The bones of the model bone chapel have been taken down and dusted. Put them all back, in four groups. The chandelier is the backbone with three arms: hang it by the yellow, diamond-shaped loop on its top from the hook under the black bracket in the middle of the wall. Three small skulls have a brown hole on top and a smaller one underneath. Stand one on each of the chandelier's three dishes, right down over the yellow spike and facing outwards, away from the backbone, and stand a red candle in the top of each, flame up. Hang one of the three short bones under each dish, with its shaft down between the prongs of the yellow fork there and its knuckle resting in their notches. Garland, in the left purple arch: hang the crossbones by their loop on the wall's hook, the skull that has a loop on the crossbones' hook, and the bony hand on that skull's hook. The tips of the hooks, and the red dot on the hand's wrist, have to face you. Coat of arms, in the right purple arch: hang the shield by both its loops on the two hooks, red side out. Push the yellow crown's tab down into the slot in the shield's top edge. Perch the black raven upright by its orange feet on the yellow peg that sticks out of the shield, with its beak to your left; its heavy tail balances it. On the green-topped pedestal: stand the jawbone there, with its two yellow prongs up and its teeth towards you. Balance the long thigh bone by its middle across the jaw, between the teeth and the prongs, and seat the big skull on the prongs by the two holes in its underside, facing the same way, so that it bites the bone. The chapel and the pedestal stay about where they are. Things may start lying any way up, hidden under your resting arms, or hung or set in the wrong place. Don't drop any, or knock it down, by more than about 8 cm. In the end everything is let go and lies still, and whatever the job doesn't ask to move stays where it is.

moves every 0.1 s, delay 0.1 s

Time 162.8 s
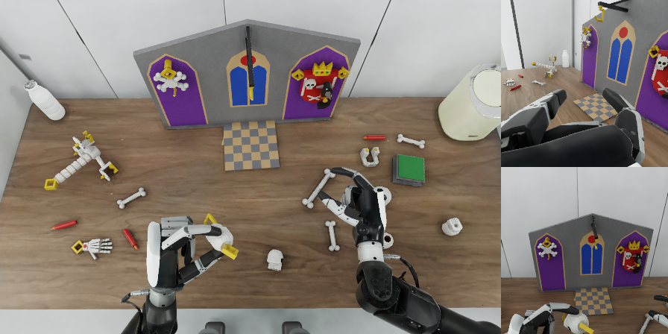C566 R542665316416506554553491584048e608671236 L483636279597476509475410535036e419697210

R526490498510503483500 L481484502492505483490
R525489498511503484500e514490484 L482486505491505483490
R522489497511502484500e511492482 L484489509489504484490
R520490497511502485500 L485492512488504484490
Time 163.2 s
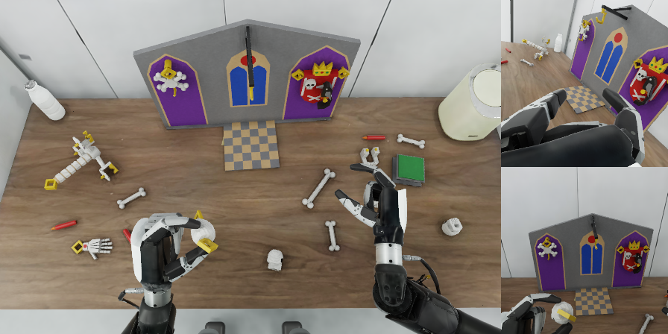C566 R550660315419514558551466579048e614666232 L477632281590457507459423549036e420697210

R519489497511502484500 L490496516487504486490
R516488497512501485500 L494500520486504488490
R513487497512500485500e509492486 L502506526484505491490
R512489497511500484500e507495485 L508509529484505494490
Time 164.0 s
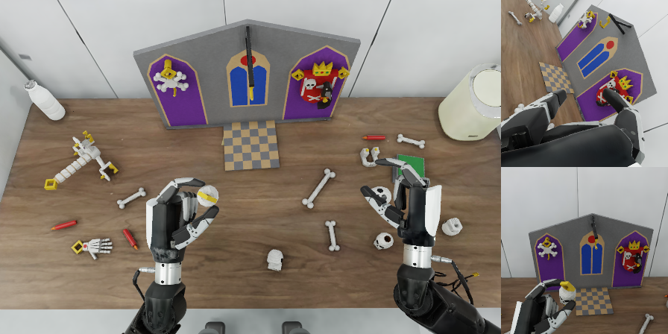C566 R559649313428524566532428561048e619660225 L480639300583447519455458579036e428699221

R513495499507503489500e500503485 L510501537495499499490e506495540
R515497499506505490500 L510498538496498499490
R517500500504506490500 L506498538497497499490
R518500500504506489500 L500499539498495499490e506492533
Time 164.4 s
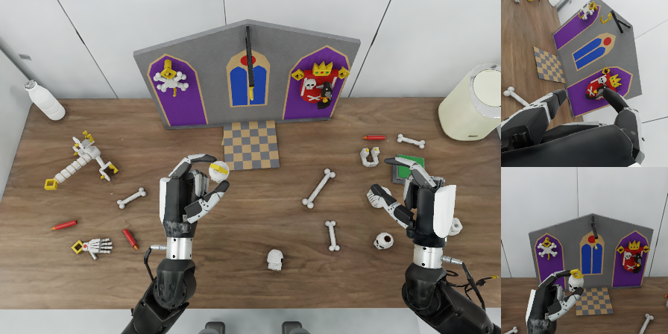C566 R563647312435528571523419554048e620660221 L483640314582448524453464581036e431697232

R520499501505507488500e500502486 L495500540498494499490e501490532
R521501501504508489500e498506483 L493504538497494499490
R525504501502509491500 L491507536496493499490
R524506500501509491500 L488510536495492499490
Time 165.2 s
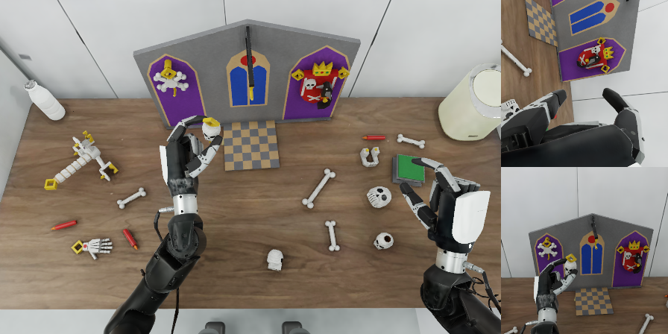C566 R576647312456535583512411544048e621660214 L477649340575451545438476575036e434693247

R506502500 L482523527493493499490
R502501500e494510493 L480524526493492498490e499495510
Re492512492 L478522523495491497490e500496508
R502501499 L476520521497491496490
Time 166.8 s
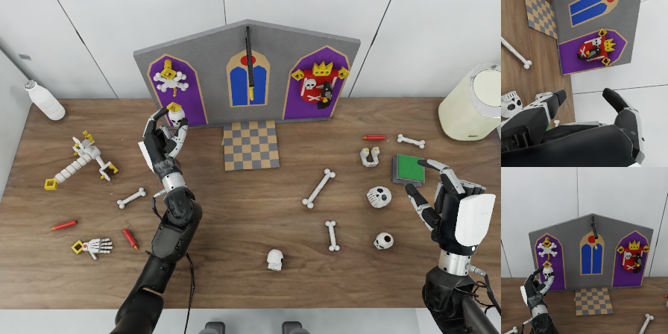C566 R578648312458536584512411544048e614669208 L453669360552450569418491556036e439690253

Re489513495 L499499507
Re489513495 L500499505
L500498502
hold
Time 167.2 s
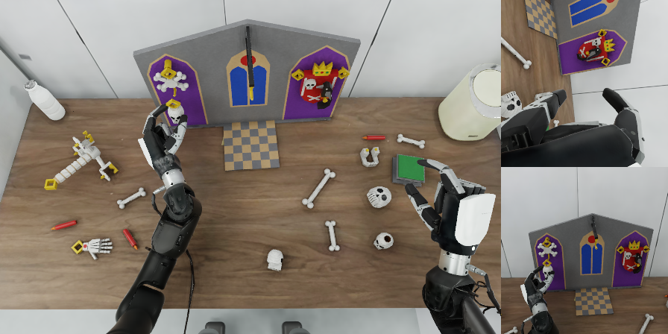C566 R578648312458536584512411544048e612671207 L453669362552450569417491556036e439690254

hold
hold
hold
hold
hold
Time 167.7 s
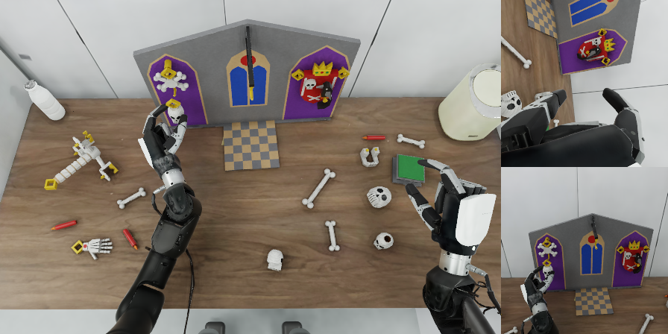C566 R578648312459536584512411544048e612671207 L453669362552449569417492556036e439690255

hold
L501499503500498500490
L502498505
L502498504
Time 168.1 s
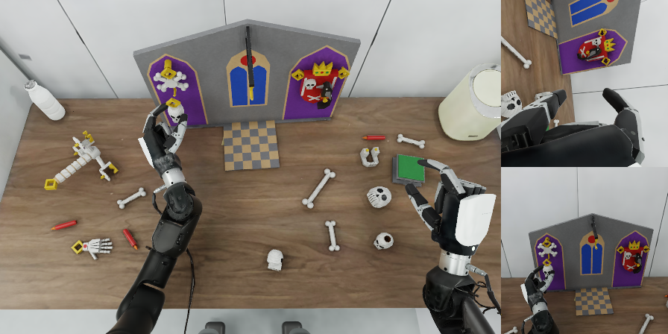C566 R578648312459536584512411544048e612671207 L454669363551449569417492555036e440689255

L501498502
hold
hold
hold
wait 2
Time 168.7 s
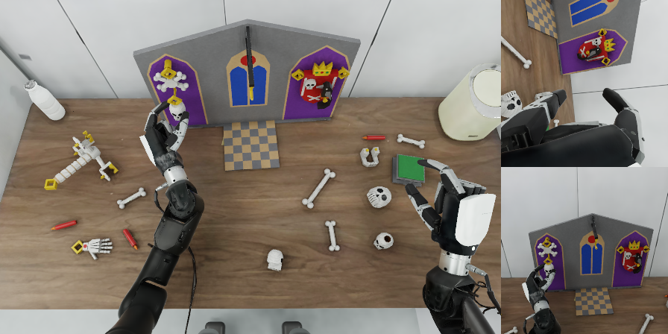C566 R578648312459536584512411544048e612671207 L454668364551449569417492555036e441689256

hold
hold
L499501505500499500490
L499501511499499499490
L500501513
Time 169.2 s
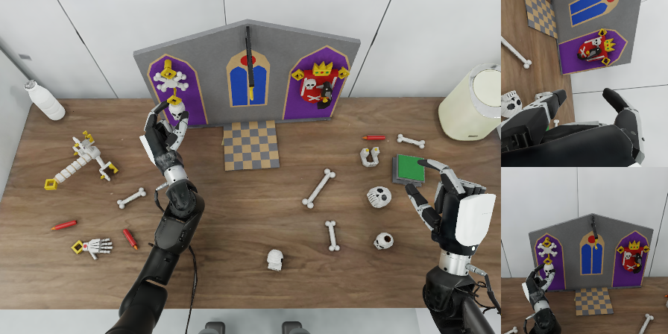C566 R578648312459536584512411544048e612671207 L453669365550450570416492554036e441688257

L501499512
L501500508
L501500507
L501501507
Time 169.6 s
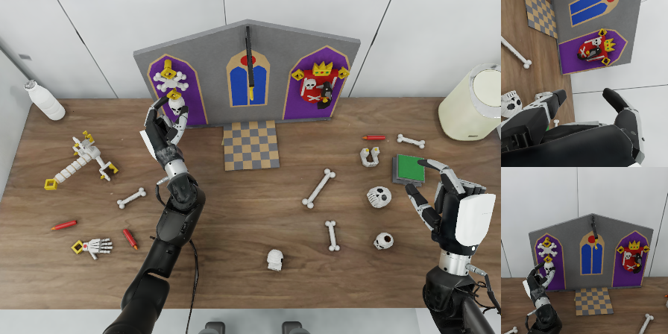C566 R578648312459536584512411544048e612671207 L453669368549450571416492553036e442686260

L501501507
L501503504
L502505501
L502508500
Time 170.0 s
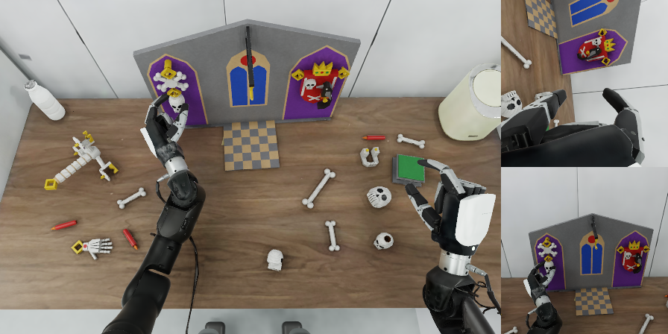C566 R578648312459536584512411544048e612671207 L453670370549449571416492553036e443685262

L502506500
L501504500
L502502499
L502501499
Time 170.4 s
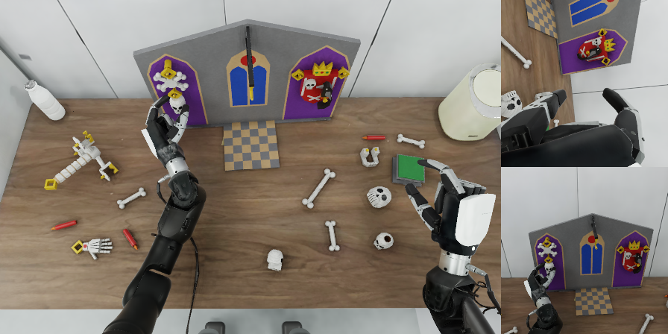C566 R578648312459536584512411544048e612671207 L453671370549449571416493553036e443685261

hold
L501501500500501500518
L500501500500500500518
L500500500500500500515
L500500500500500500505
hold
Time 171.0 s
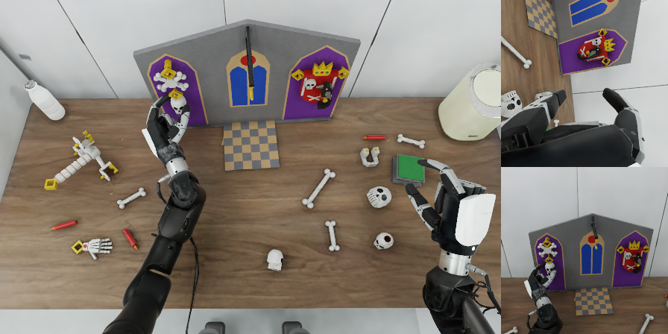C566 R578648312459536584512411544048e612671207 L453671370550449570416492554039e443686261

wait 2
L492500493
L484499485
L478501478
L473502475
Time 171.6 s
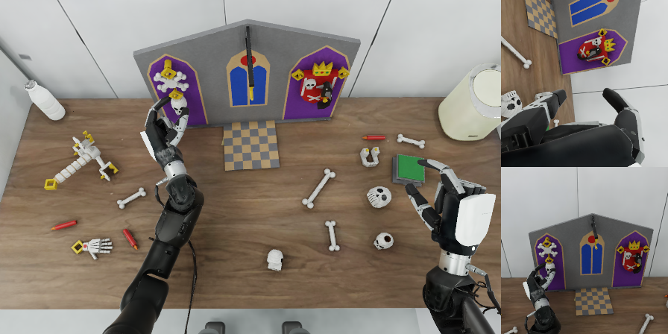C566 R578648312459536584512411544048e612671207 L451670366550449570417493555039e439688257

L468502475502502505500
L465500476505504510500
L466500479505504511500
L468499476505505514500
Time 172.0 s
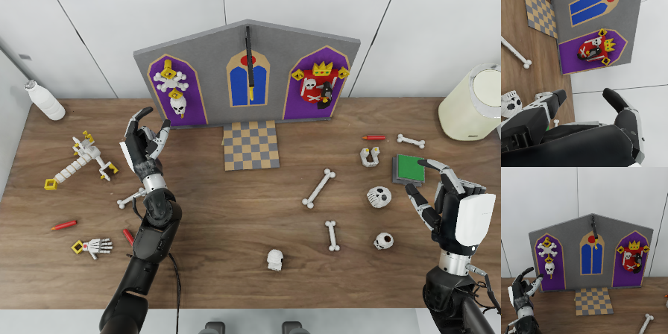C566 R578648312459536584512411544048e612671207 L439670358557450565420484557039e427690249

L472497472505507517500
L476498469505508520500
L480500469503508521500e463496469
L488503470502508521500e469495470
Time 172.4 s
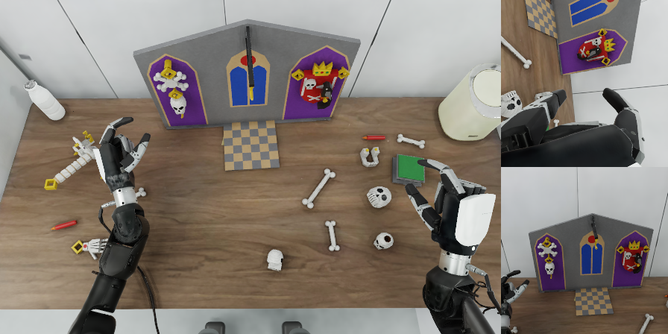C566 R578648312459536584512411544048e612671207 L431669348575462554434461564039e412689239

L490504470501507519500
L492507471499506520500
L494507472499506521500
L497510473498507521500
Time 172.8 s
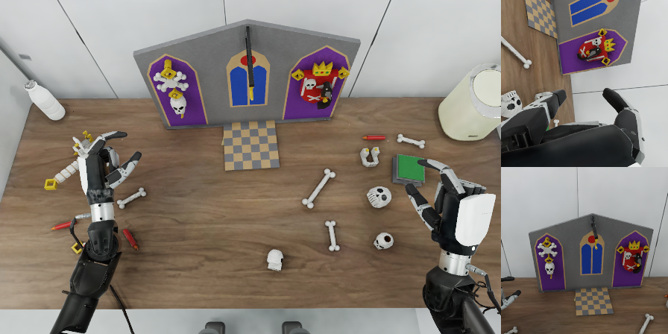C566 R578648312459536584512411544048e612671207 L428670337586482547451445568039e401686230

L498513473497507520500
L498515473496506520500e477486476
L498516474495506521500e479485476
L496518475494505520500
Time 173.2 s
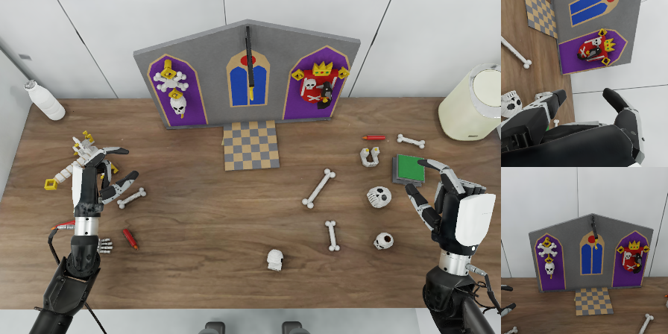C566 R578648312459536584512411544048e612671207 L429675328592508539474438574039e392680222

L494518475494504520500
L493519475493504520500
L492520475492504520500
L490521476492503521500
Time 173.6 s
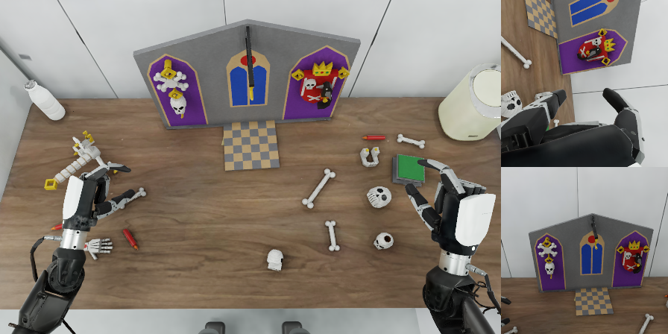C566 R578648312459536584512411544048e612671207 L426681319588535533494440580039e384672215

L488520476492503521500
L486520476491502520500
L483520476490502519500
L480518476490501519500
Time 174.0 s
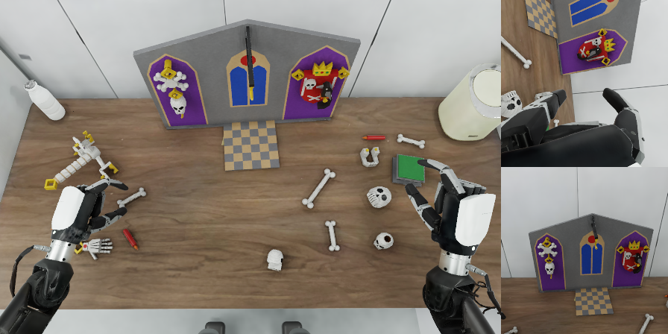C566 R578648312459536584512411544048e612671207 L421689311576560526511449586039e377663210

L478517477490500520500
L475515477490499520500
L474513476489499519500
L471510476489498519500
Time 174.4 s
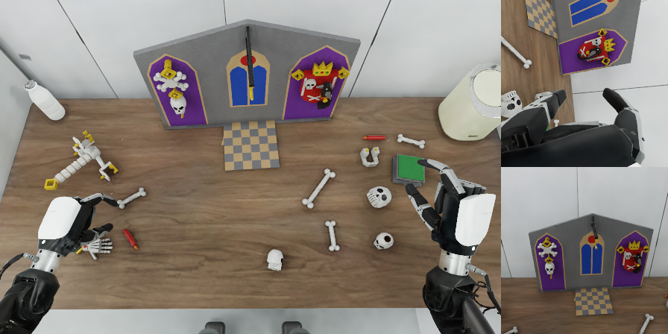C566 R578648312459536584512411544049e612671207 L411694303558580518520465592039e371652206

L470507477490497518500e491473489
L480504484493498511500e496486491
L483502487494498508500
L482501488494498509500
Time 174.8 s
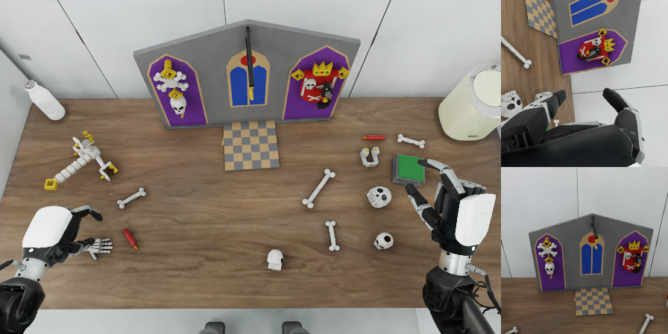C566 R578648312459536584512411544049e612671207 L403697296543590510522479595040e368644203

L482499489495498509500
L486498491496498508500e499493493
L491499494497499505500e502502493
L493499495498499503500
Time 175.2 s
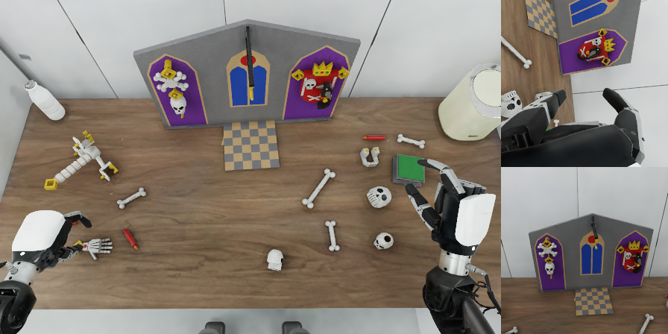C566 R578648312459536584512411544049e612671207 L397696293533594505521487597040e367640202

L493499495498499502500
L493499495498499503500
L492498495498498503500e502505493
L493498495498498503500e504508492
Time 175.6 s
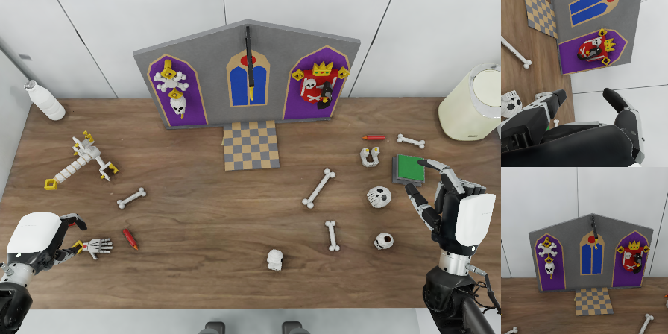C566 R578648312459536584512411544049e612671207 L394696291529596503521491597040e368640200

L494498497499498503500
L497499497
L498500498
Le503507496
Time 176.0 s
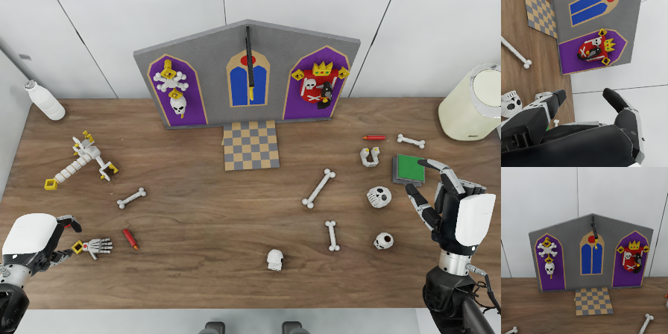C566 R578648312459536584512411544049e612671207 L393696290527596503519492598040e368641198

Le503508497
hold
hold
hold
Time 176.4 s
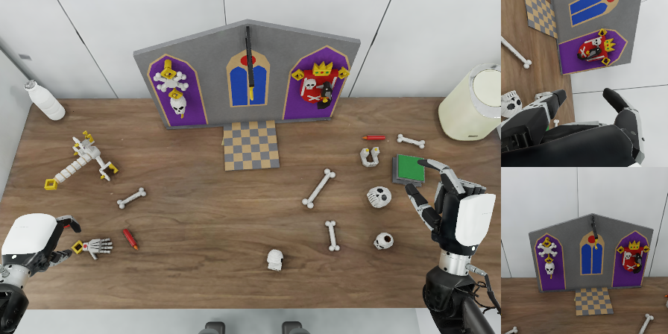C566 R578648312459536584512411544049e612671207 L393695290527596502519492598040e369643198

L501510500500500500484
L503518500500500500484
L504517499499500499494
L504514500e513529493
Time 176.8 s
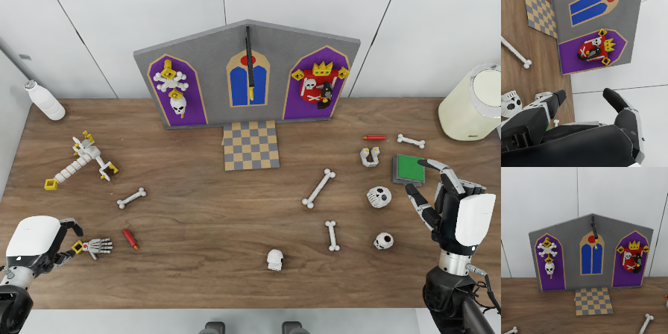C566 R578648312459536584512411544049e612671207 L394701289527596501519494598031e370647197

L502512501e515532491
L503512501
L501510500
L500508500e512520495
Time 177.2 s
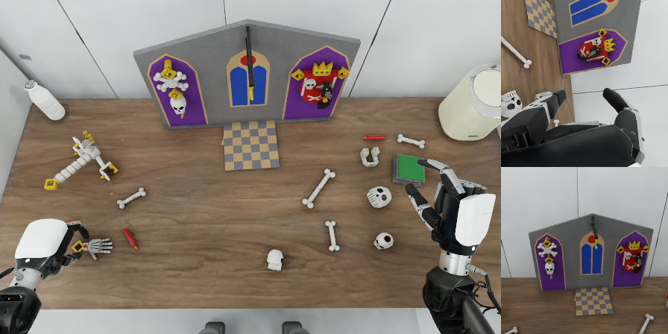C566 R578648312459536584512411544049e612671207 L394704289527596502520493598031e374655195

L501508501e514524495
L502508501
L501508501
L500505501e511516497
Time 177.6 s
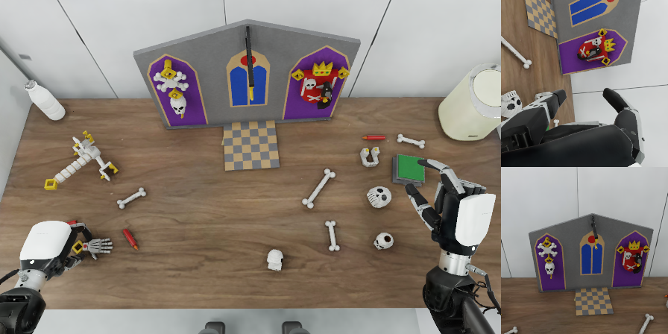C566 R578648312459536584512411544049e612671207 L395707289527596501520493598031e378661193

L500502501e510514497
hold
hold
hold
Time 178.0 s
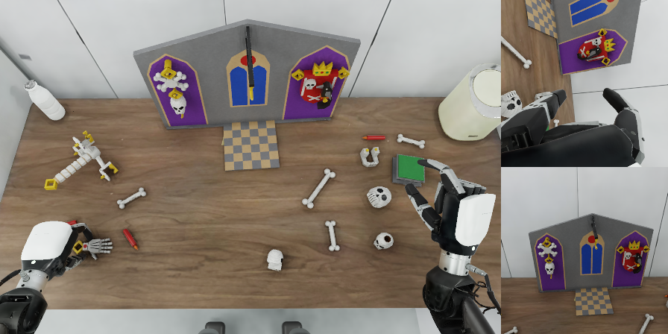C566 R578648312459536584512411544049e612671207 L395708289527596502520492598031e380664193

hold
L499501500500500500472
L499501500500500500472
L500500500500500500489
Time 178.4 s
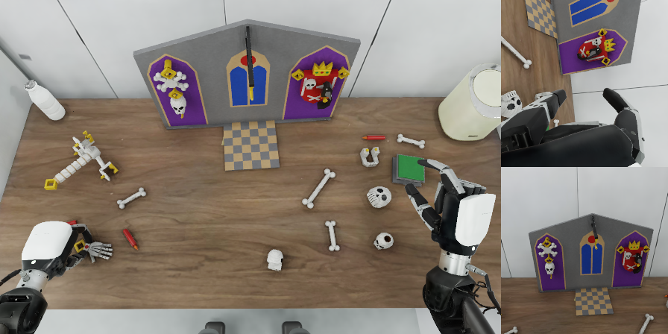C566 R578648312459536584512411544049e612671207 L395708289527596502520493598016e380664193

L500500500500500500489
L500500500500500500489
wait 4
L500487500
L501474499
L495471508505501506490
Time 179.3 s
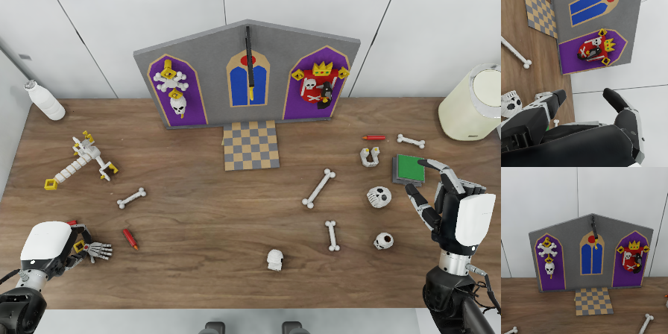C566 R578648312459536584512411544049e612671207 L395705289528596501519494598016e380664193

L487474517509503513490e504509505
L486483520510504515490e509517506
L489486522511503514490
L492489521511504514490
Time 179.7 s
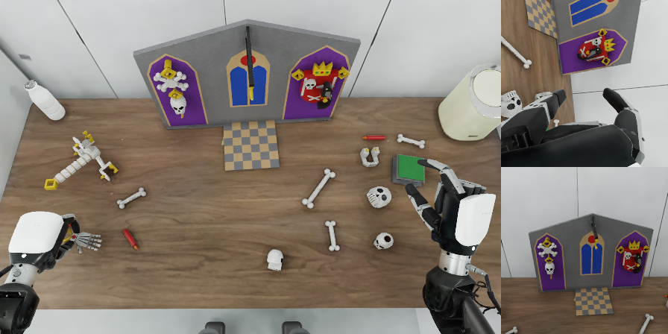C566 R578648312459536584512411544049e612671207 L389697296508599512525486596016e380665195

L496489521511506514490
L500490519510507515490e506511508
L502491518509507515490e507512507
L506490518510508513490
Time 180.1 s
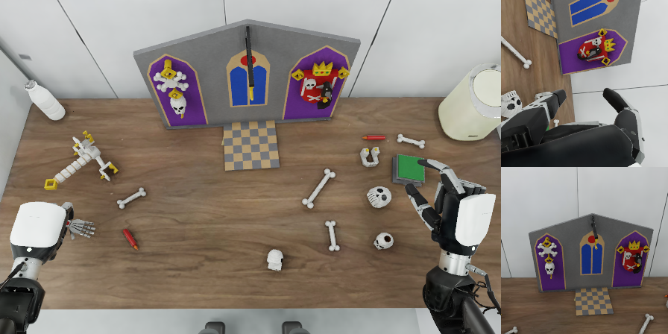C566 R578648312459536584512411544049e612671207 L387693303487596526537480591016e382668197

L506489519510509513490
L509491518510509514490
L511492517509509514490
L516493517509510513490
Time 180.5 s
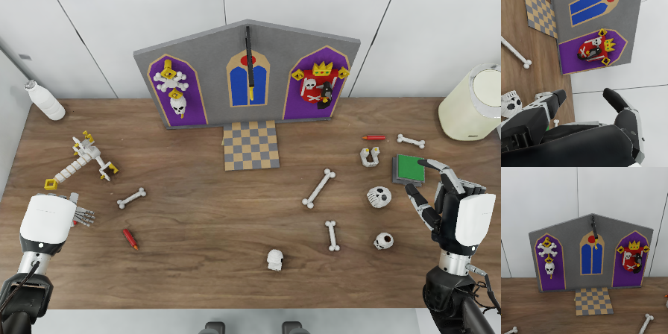C566 R578648312459536584512411544049e612671207 L389689309472587541551477583016e383670200

L518494518509510513490
L520495519510510513490
L522496520510510513490
L526497522509510512490
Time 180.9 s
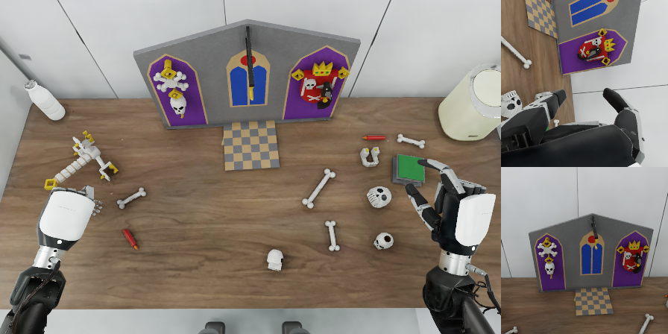C566 R578648312459536584512411544049e612671207 L396687316462574556566479572016e385673205

L528497524510510512490
L531497527510511511490
L532499527509510509490
L525499522507508507490
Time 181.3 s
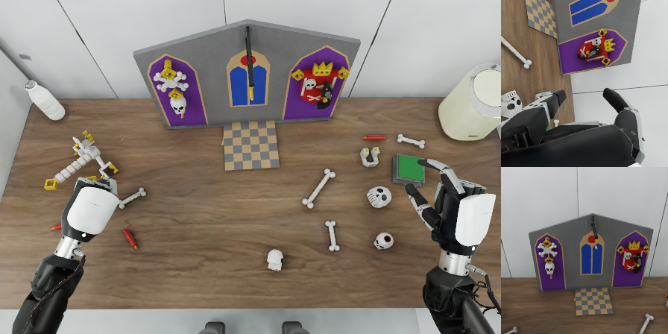C566 R578648312459536584512411544049e612671207 L406687325459560569578484561016e388677213

L526498522506508506490
L528498524507508506490
L531497526507508506490e516511528
L533498525506509506490
